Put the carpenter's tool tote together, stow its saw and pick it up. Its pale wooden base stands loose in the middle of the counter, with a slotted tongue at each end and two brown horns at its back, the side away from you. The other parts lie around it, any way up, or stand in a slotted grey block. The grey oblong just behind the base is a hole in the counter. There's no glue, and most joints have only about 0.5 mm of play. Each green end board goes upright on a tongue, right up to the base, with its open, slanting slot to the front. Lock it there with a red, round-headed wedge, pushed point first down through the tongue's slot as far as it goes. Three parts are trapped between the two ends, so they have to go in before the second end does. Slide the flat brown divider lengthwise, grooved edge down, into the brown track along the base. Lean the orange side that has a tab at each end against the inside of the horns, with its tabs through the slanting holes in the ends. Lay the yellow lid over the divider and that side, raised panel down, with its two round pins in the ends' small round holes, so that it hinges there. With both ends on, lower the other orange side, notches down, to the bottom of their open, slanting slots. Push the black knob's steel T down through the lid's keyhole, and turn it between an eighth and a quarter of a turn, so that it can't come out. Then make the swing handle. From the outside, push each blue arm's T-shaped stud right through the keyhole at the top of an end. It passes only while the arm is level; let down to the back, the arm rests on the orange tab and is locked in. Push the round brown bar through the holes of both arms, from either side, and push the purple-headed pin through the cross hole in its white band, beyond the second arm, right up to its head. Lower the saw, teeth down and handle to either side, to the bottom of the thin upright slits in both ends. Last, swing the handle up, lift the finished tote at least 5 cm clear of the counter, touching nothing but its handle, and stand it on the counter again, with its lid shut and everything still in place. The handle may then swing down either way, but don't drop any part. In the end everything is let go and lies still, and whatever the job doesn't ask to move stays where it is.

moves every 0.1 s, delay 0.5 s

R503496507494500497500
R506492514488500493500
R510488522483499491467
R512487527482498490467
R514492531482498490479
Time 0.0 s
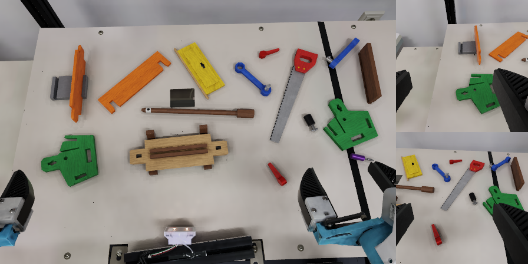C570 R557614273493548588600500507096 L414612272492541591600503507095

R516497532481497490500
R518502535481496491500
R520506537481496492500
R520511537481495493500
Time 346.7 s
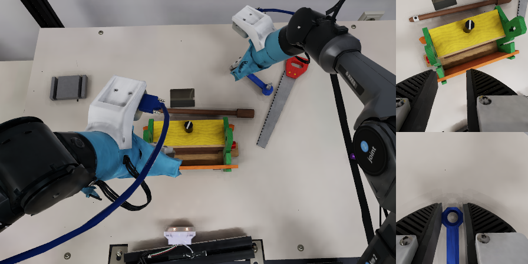C570 R523652348467588534575503566024 L477619282524591535595485473033

R460465492497507517490 L492503464488498488500
R459465490495507518490 L497502466488498486500
R464468490496506516490 L499502471490499487500
R462468488494506516490 L504499476491498485500
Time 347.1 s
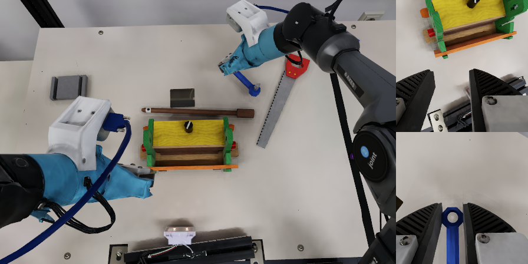C570 R515648346459585532578515561024 L471618272532591527594473479044

R461467486493506517490 L507497479492497483500
R466469487494505515490 L507497484493497485500
R465467486493505516490 L510494490494497484500
R463466484492506517490 L511492495495496482500
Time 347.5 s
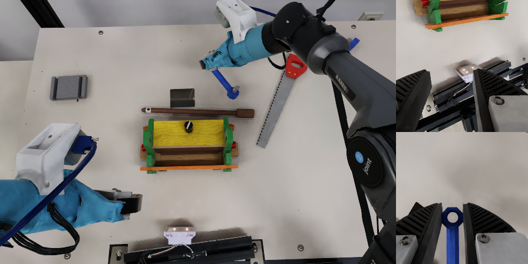C570 R503643343448580530579531553024 L468618261544588518590458486048

R468468486493505515490 L510493497496496485500
R466466484492505516490 L510490504498495484500
R465463483491505517490 L510487511499493483500
R472466485492504515490 L508489512499493486500
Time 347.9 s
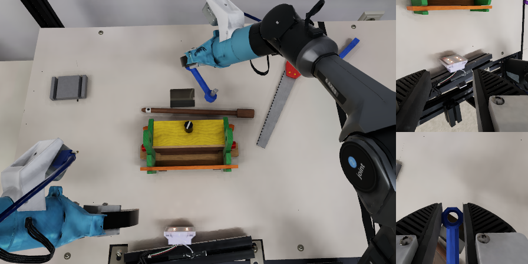C570 R492639341438573528576547545024 L470616256558580514581442493048

R470463484491504516490 L506488520500491485500
R468461482490505517490 L503486529502489484500
R473464485492504514490 L501489527502490487500
R474464484492503514490 L497490531502489489500
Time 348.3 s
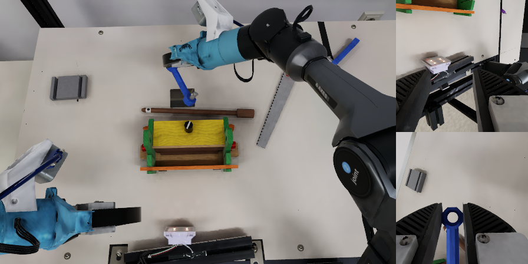C570 R482635337429566525571562534024 L473613257571569517570429499048

R475463485491503514490 L494492536502488489500
R476462485491503514490 L492494538501487490500
R476461483491502515490 L489496541501487491500
R477460483491502515490 L485498543501486492500
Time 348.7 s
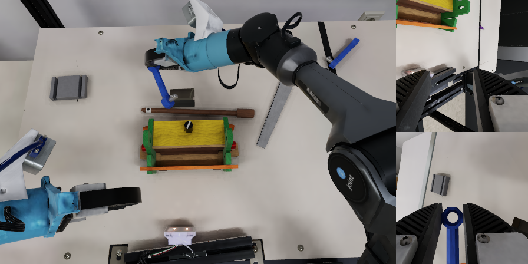C570 R472630333422558522562575522024 L474608263579556526557418504048

R477459483491502515490 L483500544500486492500
R483464485493501511490 L487501534500489494500
R490470488497500508490 L486505533499490496500
R496475491500499505490 L483508535498490497500
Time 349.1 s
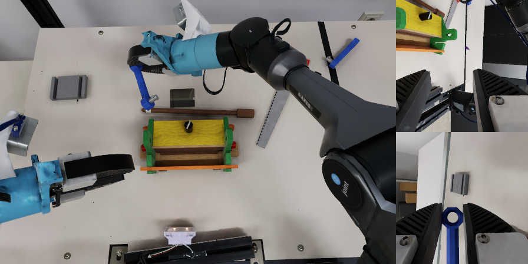C570 R465625330416551520553584510024 L473603273581545538546412507048

R498478494501499504490 L481508539499489497500
R498479494502499503490 L483506533499491497500
R499479494502499503490 L485507529499492498500
R498479494502499503490 L488508525498494499500
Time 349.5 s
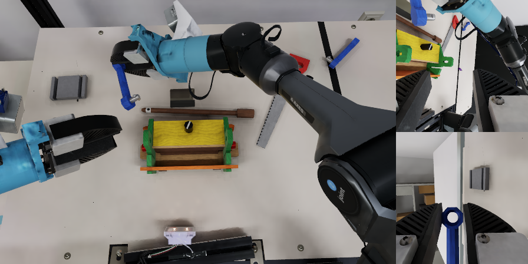C570 R459620326412543518544590499024 L468602286577539550539409512048

R498482494502499503490 L489509523498495500500
R499489495 L490509520498495500500
R499495497 L491508516499496500500
L493507514499497500500
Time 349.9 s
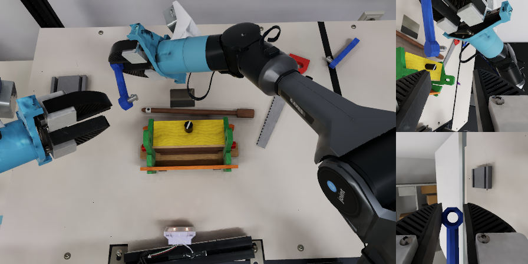C570 R458619326411542518542591498024 L462605296573538557535408517048

L494506513499497499500
L495505512499497499500
L494506511498497499500
L494506511
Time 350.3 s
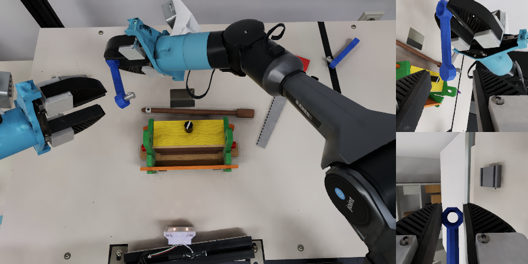C570 R458614325410539518540592500024 L459607302570539560534408520048

L496505509
L497504507
L498503505
L499503504
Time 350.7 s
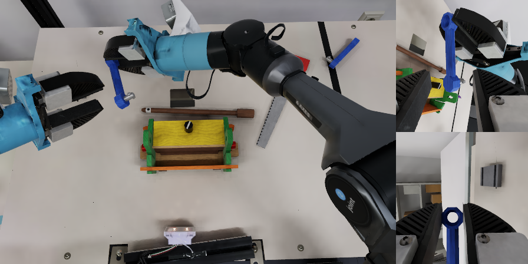C570 R458614325410539518540592500024 L457608305568539562534408521048

L499503503
L499503503
L499502502
L500501502
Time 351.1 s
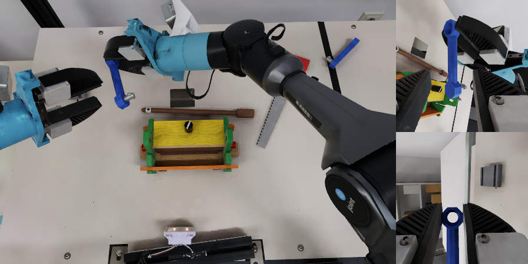C570 R458614325410539518540592500024 L456609307567540562534408522048

hold
hold
hold
hold
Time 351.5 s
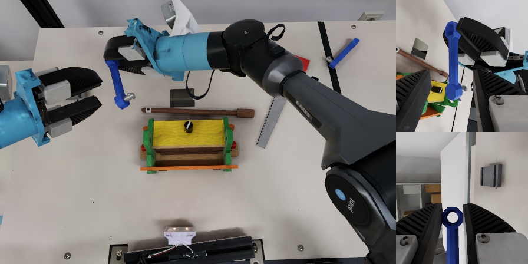C570 R458614325410539518540592500024 L456609308567540562533408523048

L505503506500500501486
L509506511501501501486
L510507512501501500492
L511506510
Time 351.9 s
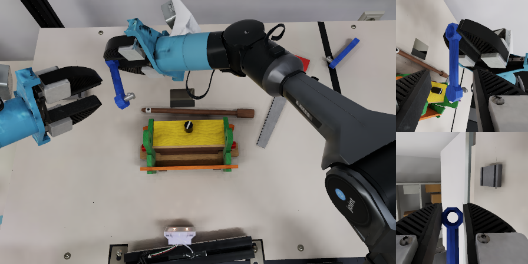C570 R458614325410539518540592500024 L456609308567540563533408523048

L511504508
L511504507
L510503506
L509503505
